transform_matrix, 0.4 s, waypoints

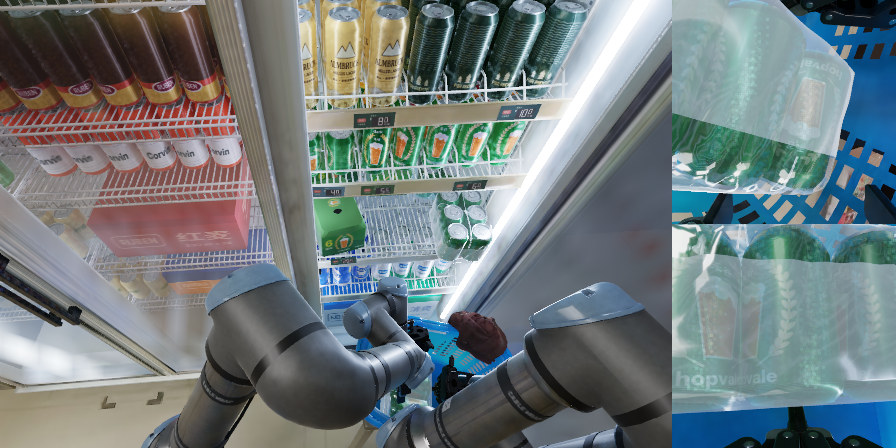R 298 -281 -214, 21 45 -87, 97 -22 11, 0. L 280 -157 -150, -64 -4 -76, -73 -27 63, 88. Camera 73 2 890, 60 0 -80, -1 -100 0
right matrix: 0.139 0.969 0.206 0.298 0.863 -0.220 0.454 -0.281 0.485 0.115 -0.867 -0.214; gripper: 0.000
left matrix: 0.229 -0.730 -0.644 0.280 -0.963 -0.266 -0.041 -0.157 -0.141 0.629 -0.764 -0.150; gripper: 0.088

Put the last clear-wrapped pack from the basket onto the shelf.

right matrix: 0.151 0.966 0.208 0.297 0.862 -0.232 0.451 -0.288 0.484 0.112 -0.868 -0.215
left matrix: 0.229 -0.728 -0.647 0.277 -0.965 -0.256 -0.053 -0.174 -0.127 0.636 -0.761 -0.140
